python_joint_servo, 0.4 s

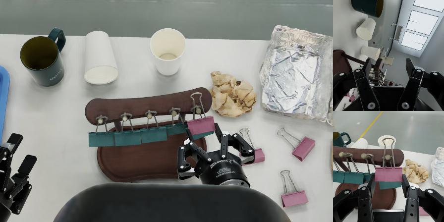R joints -3 2 49 98 22 -24 29, 367 -74 182, 82 24 -51, 26 -97 -3, 50. L joints 27 21 -74 -96 -127 13 18, 320 249 213, 92 -31 -22, 28 16 95, 67. Camera 48 -13 1149, 35 1 -94, 2 -100 0
right.servo_j([-0.049, 0.032, 0.852, 1.705, 0.385, -0.415, 0.502])
right.gripper.move(0.050)
left.servo_j([0.465, 0.359, -1.294, -1.672, -2.212, 0.229, 0.306])
left.gripper.move(0.067)

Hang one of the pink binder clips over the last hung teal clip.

right.servo_j([-0.072, 0.022, 0.836, 1.671, 0.372, -0.359, 0.491])
right.gripper.move(0.009)
left.gripper.move(0.068)
